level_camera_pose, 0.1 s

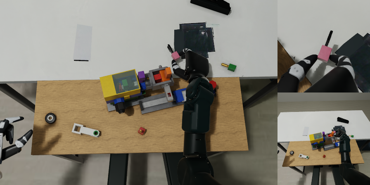R 135 959 423, -52 69 50, 66 -4 75, 20, tips 7 75 187, 23 117 185, 7 87 132, -14 98 127, -34 112 121. L -309 788 147, 83 0 55, -46 -54 70, 35, tips 10 98 185, 0 139 196, 15 94 146, 37 102 140, 57 114 131. Camera 1017, 0 96 29, 100 0 0
R534740356448569550566496575020t500500500i500500500m500500500r500500500l500500500 L423697287583500555454446570035t500500500i500500500m500500500r500500500l500500500

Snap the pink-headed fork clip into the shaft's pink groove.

R540727351446569549561492579000 L423697287583501555454446570041t500501499
